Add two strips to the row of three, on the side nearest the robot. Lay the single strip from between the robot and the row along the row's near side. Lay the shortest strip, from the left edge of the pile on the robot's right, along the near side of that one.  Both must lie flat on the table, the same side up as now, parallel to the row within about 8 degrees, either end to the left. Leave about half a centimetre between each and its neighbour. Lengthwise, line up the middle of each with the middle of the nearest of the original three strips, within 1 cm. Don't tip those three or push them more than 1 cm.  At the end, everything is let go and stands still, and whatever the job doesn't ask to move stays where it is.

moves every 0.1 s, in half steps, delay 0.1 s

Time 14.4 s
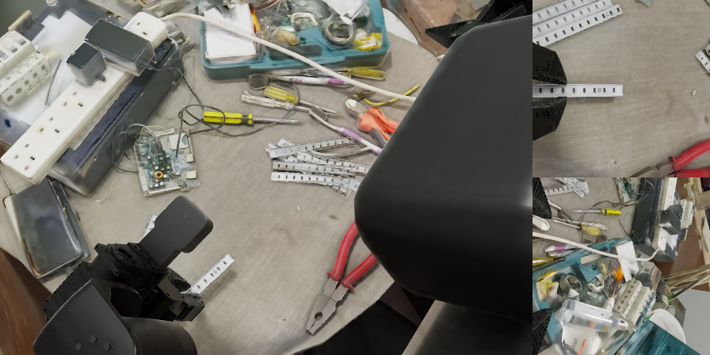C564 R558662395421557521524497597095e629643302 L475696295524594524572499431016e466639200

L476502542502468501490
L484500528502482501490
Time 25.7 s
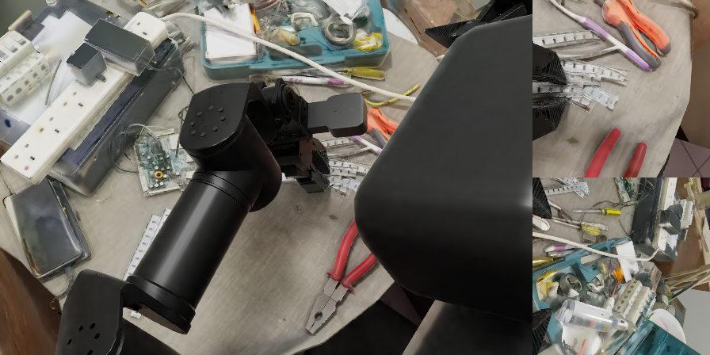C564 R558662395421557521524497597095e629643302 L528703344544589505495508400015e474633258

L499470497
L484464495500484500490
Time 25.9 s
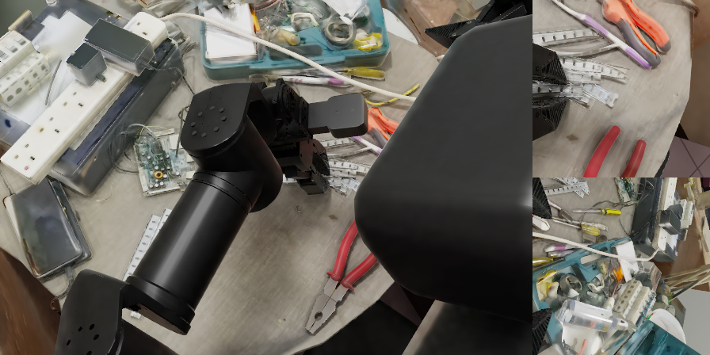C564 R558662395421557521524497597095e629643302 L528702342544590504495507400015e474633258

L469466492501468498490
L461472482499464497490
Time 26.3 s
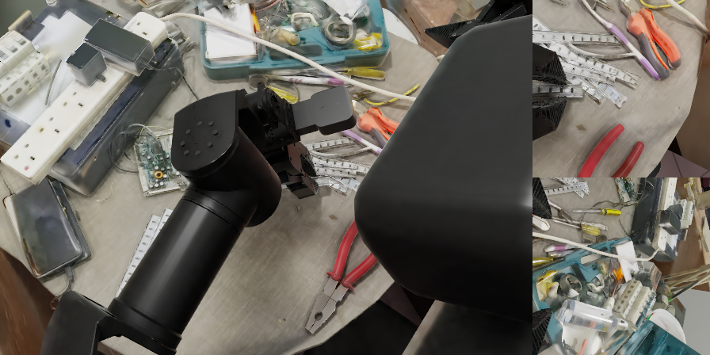C564 R558662395421557521524497597095e629643302 L521697339542590512517505402015e470634251

L451480476501464498490
L448482474500464500490e478502453
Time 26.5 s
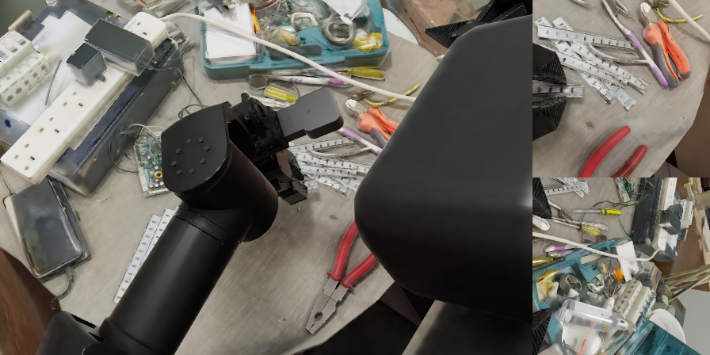C564 R558662395421557521524497597095e629643302 L514695336540590518533504406015e467636244

L446484473500464500490e480502454
L443486471500466500490
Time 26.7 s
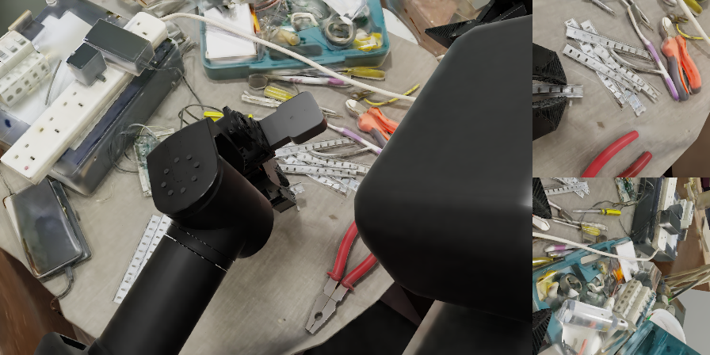C564 R558662395421557521524497597095e629643302 L510695333538590521542504409015e466636241

L441490470499466497490
L441494470499464497490
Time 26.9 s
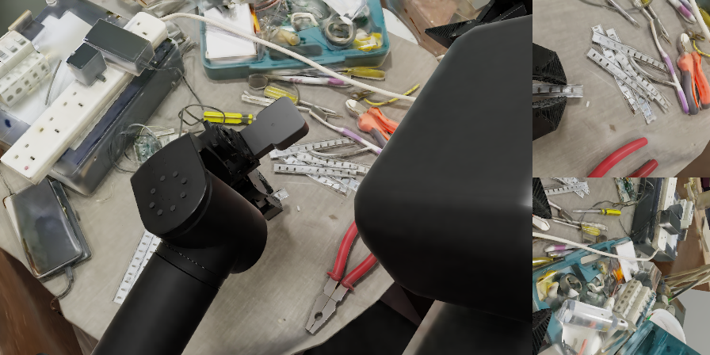C564 R558662395421557521524497597095e629643302 L504694330535590525553503415015e464637236

L441496470500464500490
L443500471500464500490
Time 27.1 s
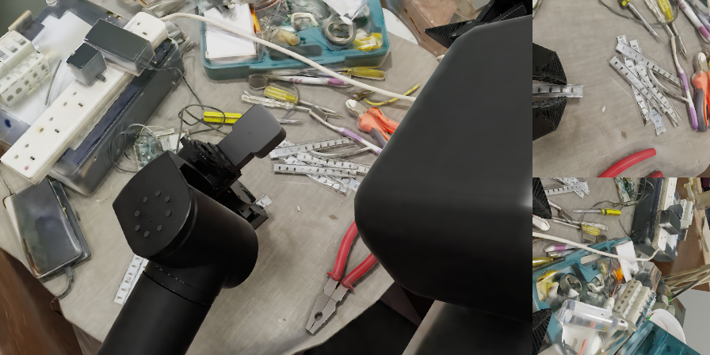C564 R558662395421557521524497597095e629643302 L496694325530591529567502425015e464638230

L443502471500464500490
L445504472498464499490
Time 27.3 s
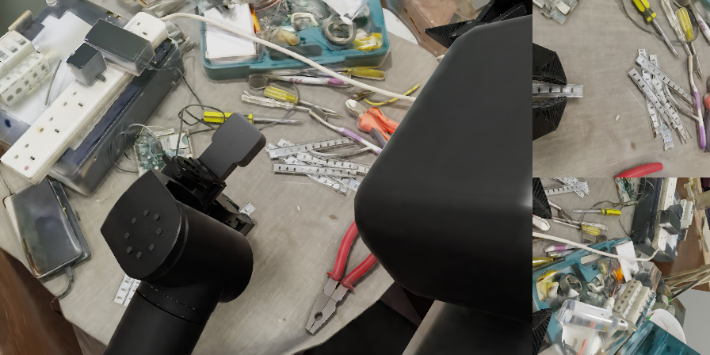C564 R558662395421557521524497597095e629643302 L492694323527591532574501432015e465639227

L450504475498466499490
L468502487501478498490
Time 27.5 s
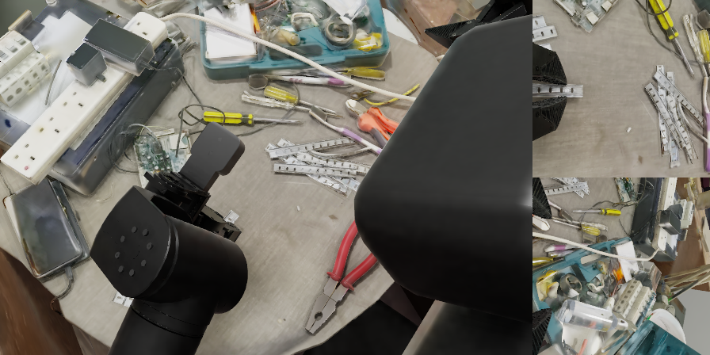C564 R558662395421557521524497597095e629643302 L485696319522591534584500445015e466641223

L475504491503482499490
L471506489500478500490
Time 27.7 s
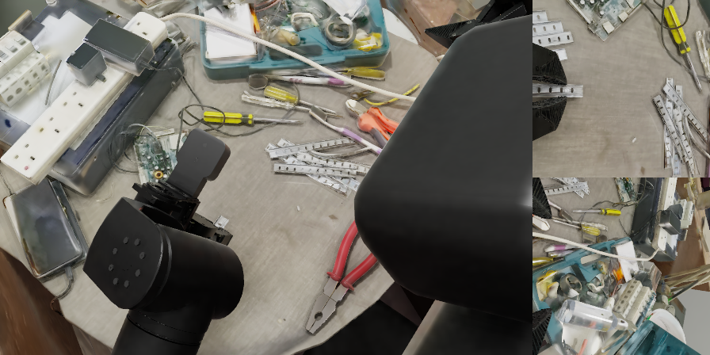C564 R558662395421557521524497597095e629643302 L482696318520591536587500450015e467642221

L474506488500478500490
L482500495502486501490
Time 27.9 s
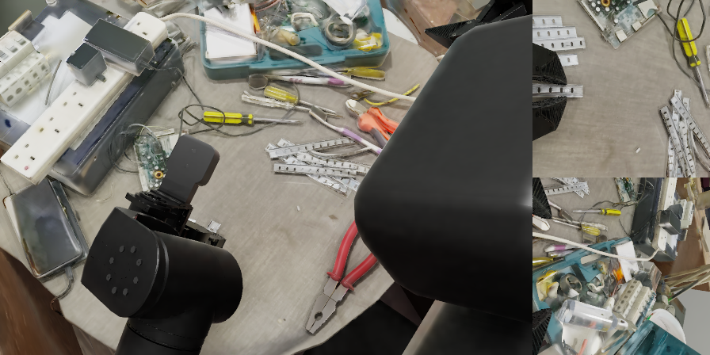C564 R558662395421557521524497597095e629643302 L479697316517592536591500458015e468644220

L488500497501490498490
L487502499500488500490
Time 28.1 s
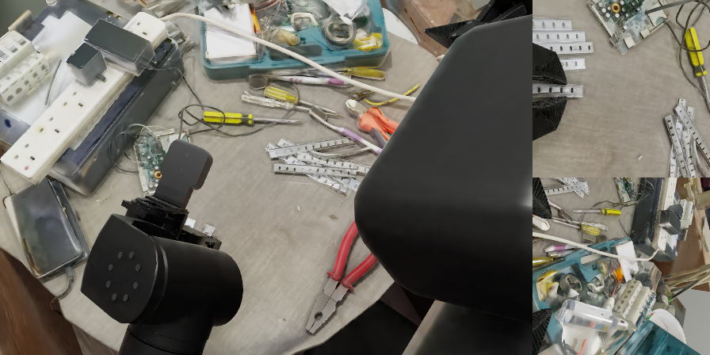C564 R558662395421557521524497597095e629643302 L478698315516592537592499461015e469644219

L486502500502488501490e520516498
L488502500503488499490e523516498
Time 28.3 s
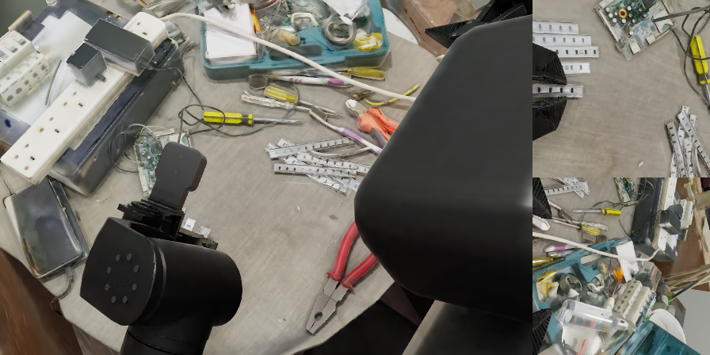C564 R558662395421557521524497597095e629643302 L476698315514592537594500465015e471645219

L492506497501488498490
L489504498500488500490
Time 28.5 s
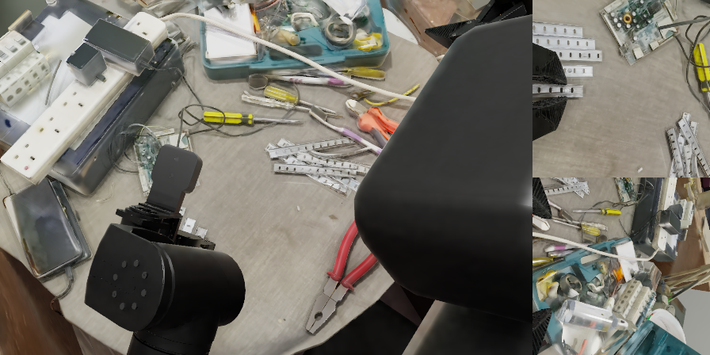C564 R558662395421557521524497597095e629643302 L476699314512592538595500469015e473647219

L493502500500492500490
L503504499
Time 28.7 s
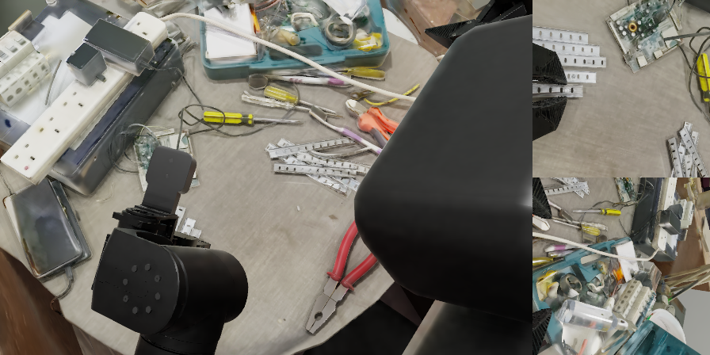C564 R558662395421557521524497597095e629643302 L475699314511592538596500472015e475648219

hold
L497496505
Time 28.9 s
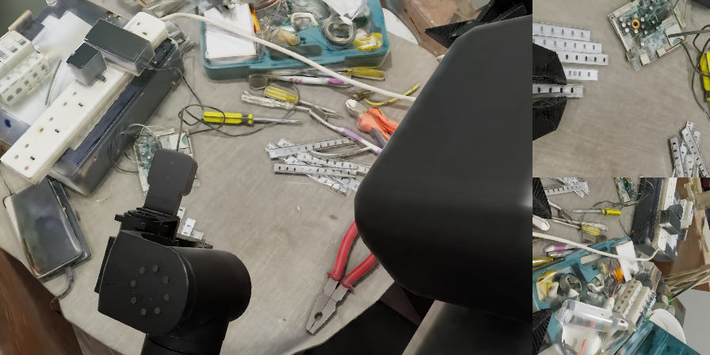C564 R558662395421557521524497597095e629643302 L475700313511592538596500472015e476649219

L498496506
L497496505
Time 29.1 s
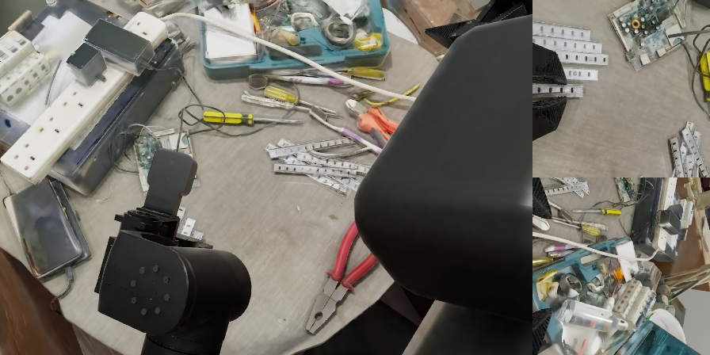C564 R558662395421557521524497597095e629643302 L475700313511592538596500472015e476649219

L498498503
hold
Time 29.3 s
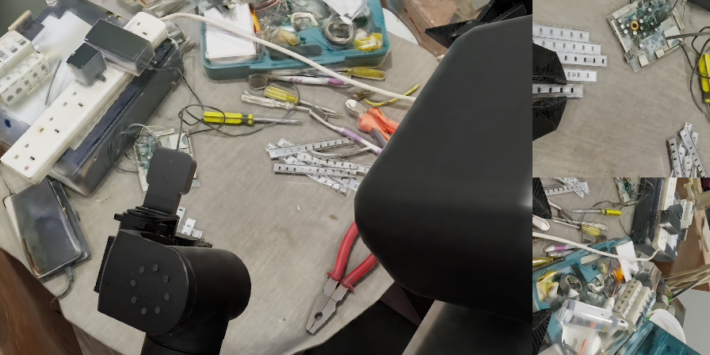C564 R558662395421557521524497597095e629643302 L475699314511592538596500473015e476649219

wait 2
L498502499500504500490
L499506497500506500490
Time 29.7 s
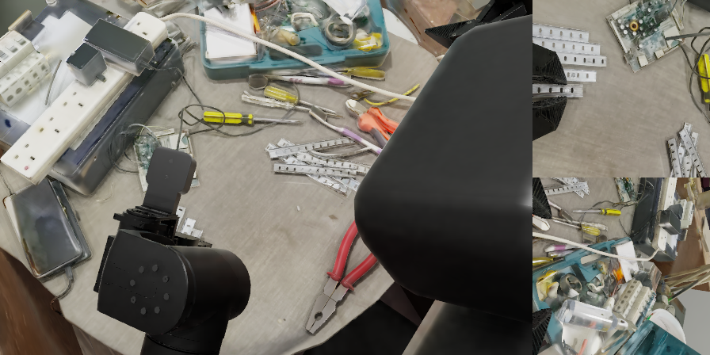C564 R558662395421557521524497597095e629643302 L475699314511592538596500472015e476649219

L499514494
L500516496
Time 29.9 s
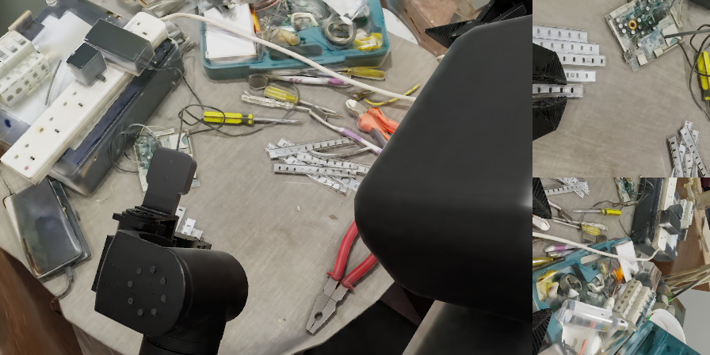C564 R558662395421557521524497597095e629643302 L475700314512592538595500470015e476649218

L499516497
L500512500e521512497
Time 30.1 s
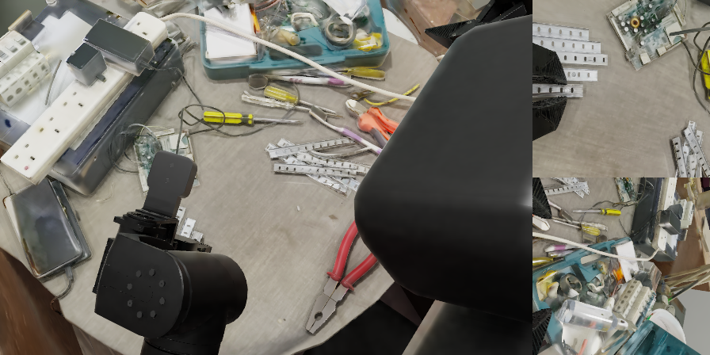C564 R558662395421557521524497597095e629643302 L474702313512592538595500470015e478650218

L502510501e522514500
L507508500
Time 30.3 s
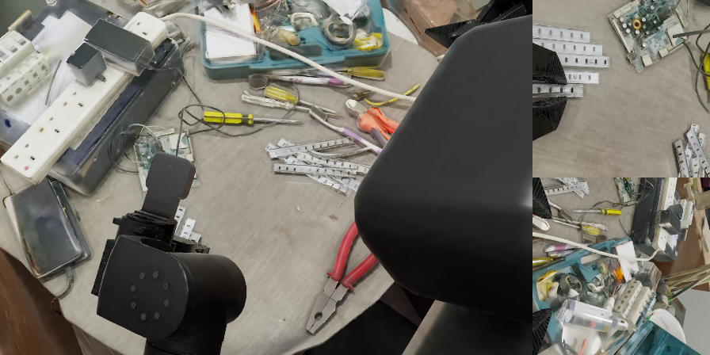C564 R558662395421557521524497597095e629643302 L474703314512592538595500470015e479651218

hold
hold
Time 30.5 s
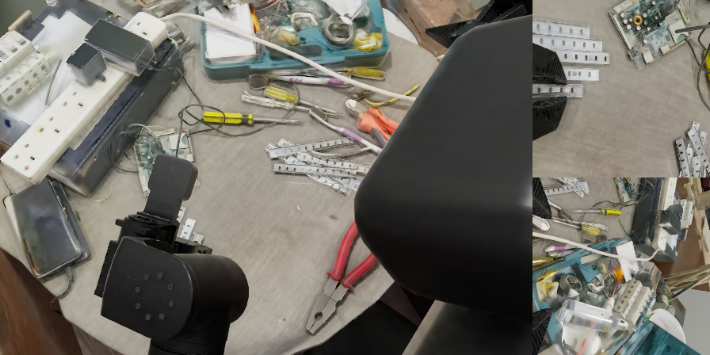C564 R558662395421557521524497597095e629643302 L474703313512592538596500470015e480651218

hold
L500498500500502500540
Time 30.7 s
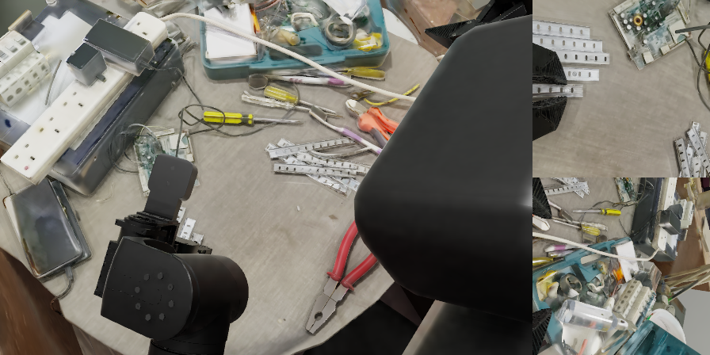C564 R558662395421557521524497597095e629643302 L475703313512592538595500470015e480651218

L500498500500502500540
L498498499500500500540
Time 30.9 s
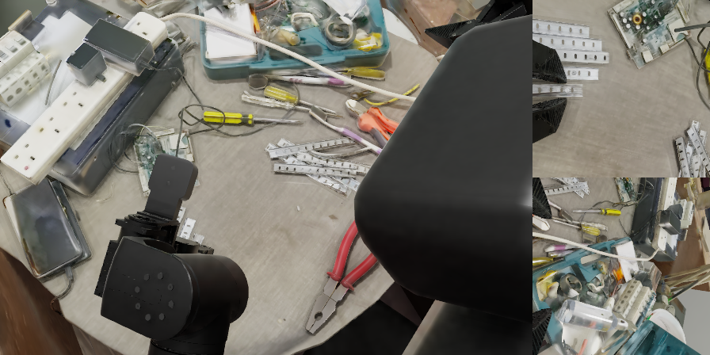C564 R558662395421557521524497597095e629643302 L475703314513592538595499470038e480651218

L497496501500500500540
L495466497503500499534e494496501
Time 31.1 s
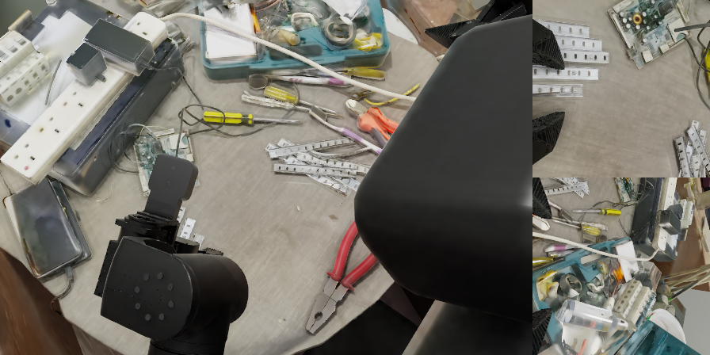C564 R558662395421557521524497597095e629643302 L475703313513592538595499470061e480651218

L494434494503500499524e479488503
L486426484507500500511
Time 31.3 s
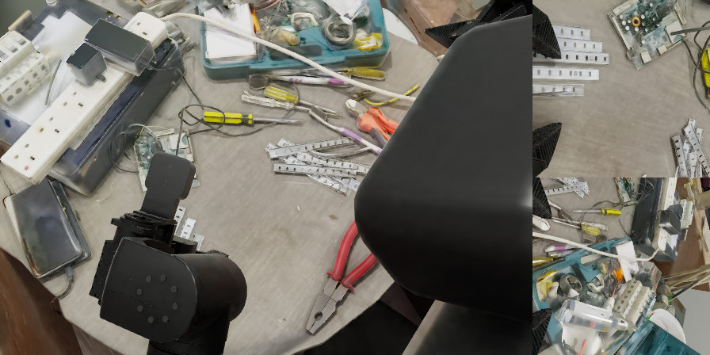C564 R558662395421557521524497597095e629643302 L474697312513591538595498470082e478650217

L479430477510502499500
L476454471508500498500
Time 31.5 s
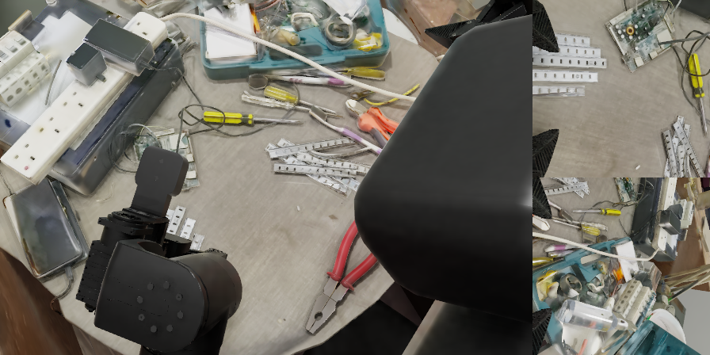C564 R558662395421557521524497597095e629643302 L473690310514590541595499469085e476649215

L481476478
L491490480
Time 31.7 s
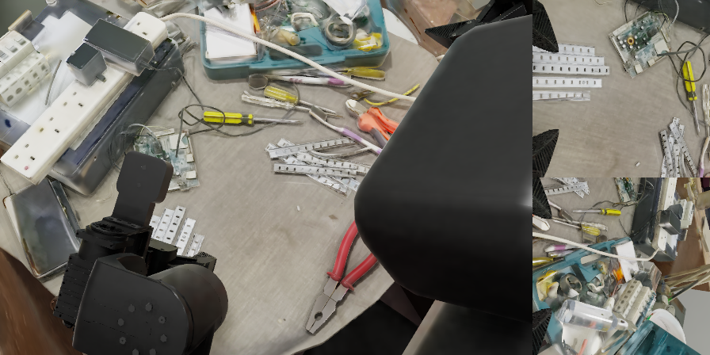C564 R558662395421557521524497597095e629643302 L470687308514589543595500470085e474648212

L495492485501500498500
L494494487
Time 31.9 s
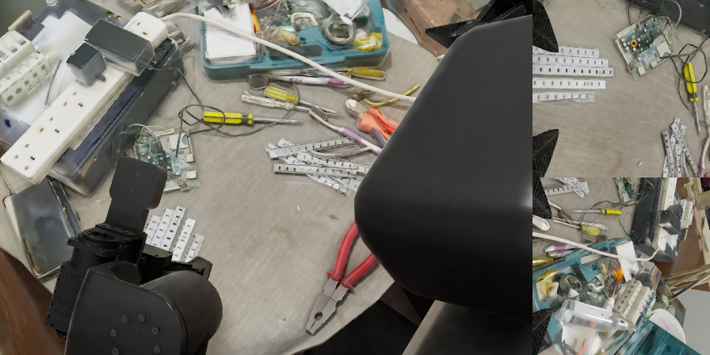C564 R558662395421557521524497597095e629643302 L469686306514589544595500470085e474648211

L494494487504500498500
L496494488e511504483
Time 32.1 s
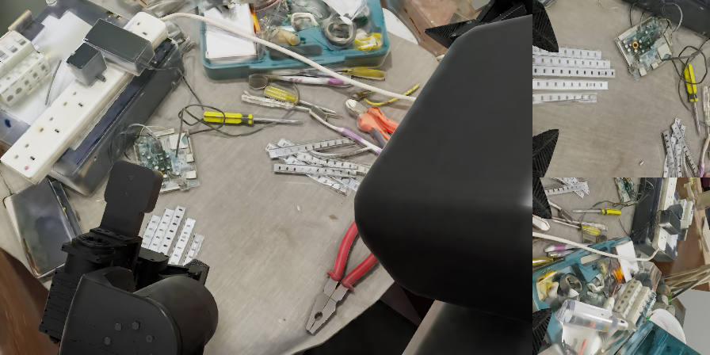C564 R558662395421557521524497597095e629643302 L469685305514588545595500469085e475648209

L494496487
L496496491
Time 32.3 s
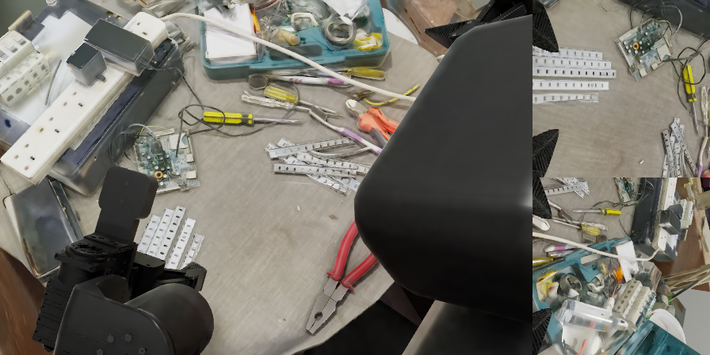C564 R558662395421557521524497597095e629643302 L468685304515588545595500470085e475648207

L499498494
hold
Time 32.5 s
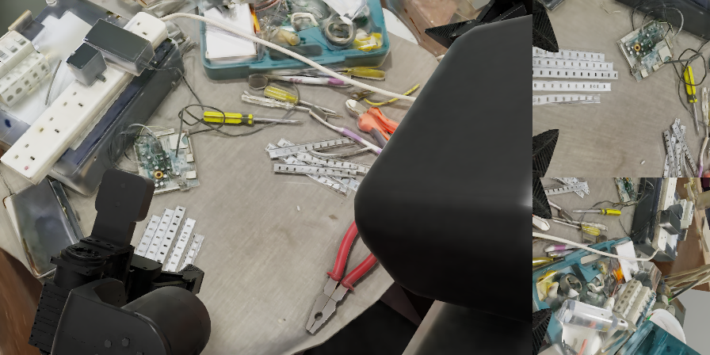C564 R558662395421557521524497597095e629643302 L467684304514588545595500470085e475648207

hold
hold
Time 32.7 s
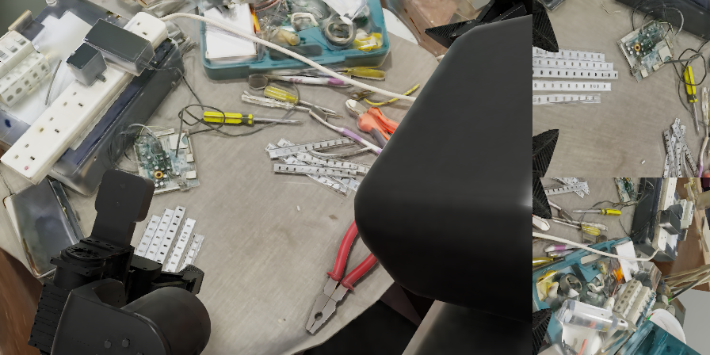C564 R558662395421557521524497597095e629643302 L468684304514588545595500470085e475648207

hold
hold
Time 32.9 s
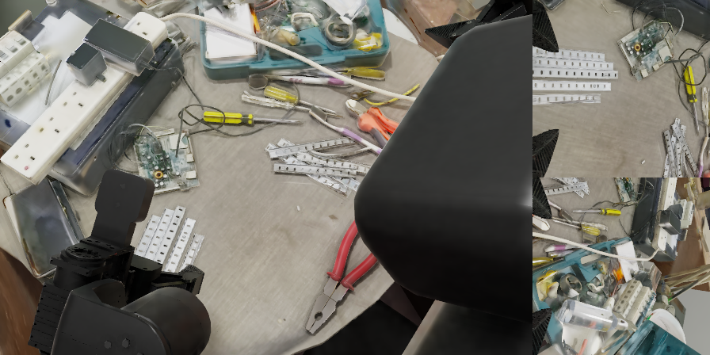C564 R558662395421557521524497597095e629643302 L468684304514588545595500470085e475648207

hold
hold
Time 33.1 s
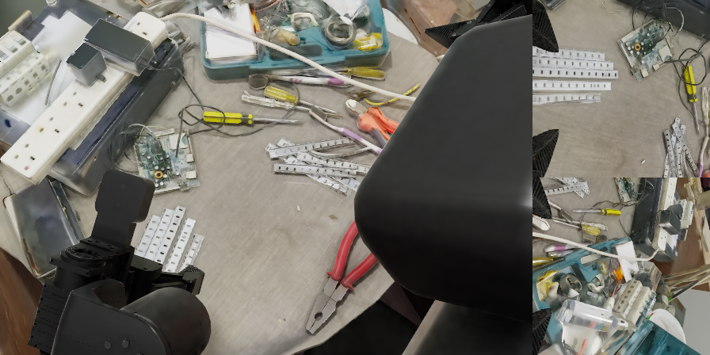C564 R558662395421557521524497597095e629643302 L468684304515588545595500470085e475648207

hold
hold
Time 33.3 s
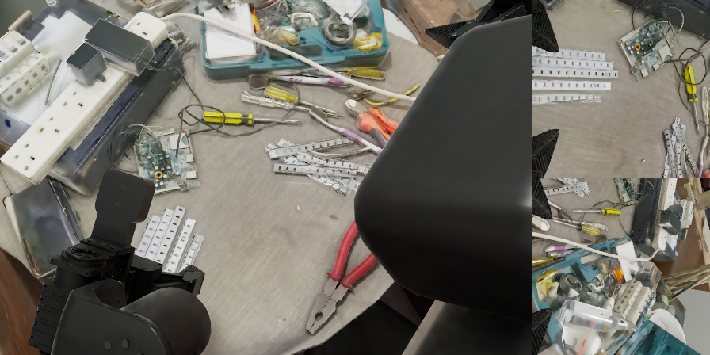C564 R558662395421557521524497597095e629643302 L468684304515588545595500470085e475648207

hold
hold
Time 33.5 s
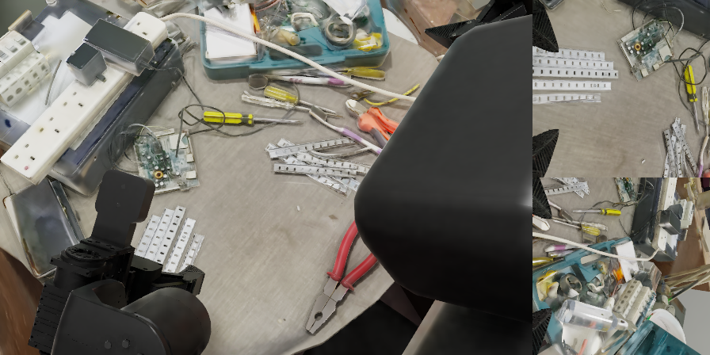C564 R558662395421557521524497597095e629643302 L468684304515588545595500470085e475648207

hold
hold
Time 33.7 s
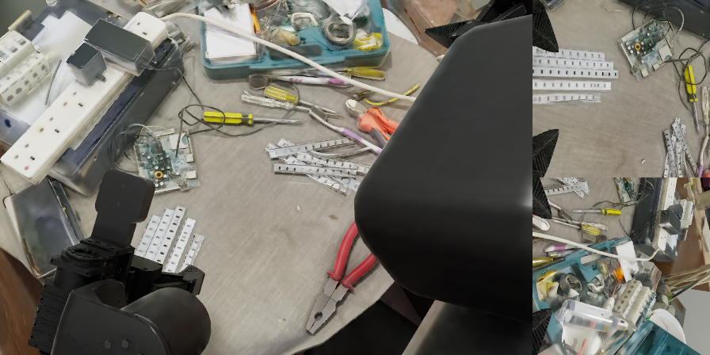C564 R558662395421557521524497597095e629643302 L468684304515588545595500470085e475648207

done
